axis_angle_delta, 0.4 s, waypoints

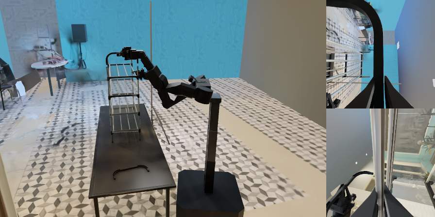R 737 -138 616, 89 36 26, 25 7 -96, 6. L 782 46 816, 75 -66 -1, 1 0 100, 13. Base. Camera 247 2049 1074, 9 -94 -34, -100 -10 0

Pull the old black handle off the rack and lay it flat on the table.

right position: 0.0 0.0 0.0; rotation: -0.76 0.03 -0.65 0.2; gripper: 1.9
left position: -0.5 0.0 0.0; rotation: -0.20 0.65 -0.73 1.7; gripper: 0.0
base: 0.0 0.0 0.0
